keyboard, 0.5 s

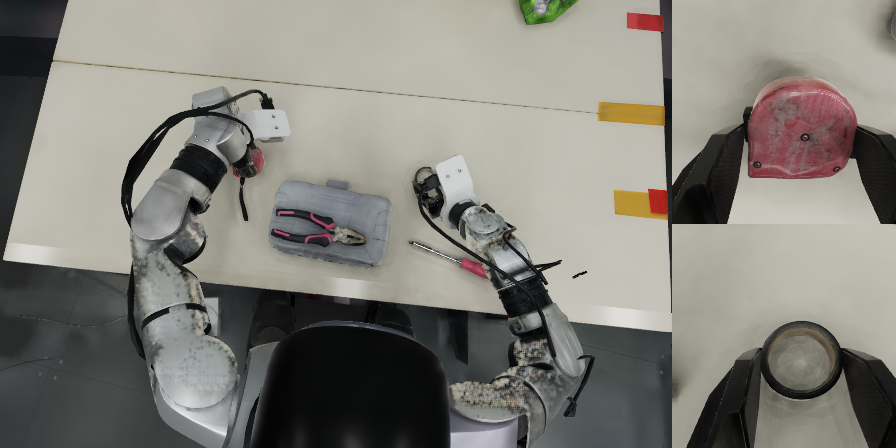R 166 723 233, -33 63 70, 90 0 43, 42. L -149 707 268, 5 100 1, 28 0 -96, 56. Camera 755, 1 98 21, 100 -1 0

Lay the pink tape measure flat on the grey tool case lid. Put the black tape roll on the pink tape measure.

R> d30 r54 s16 q10 x10 L> d30 r28 s14 e20 j1 x11
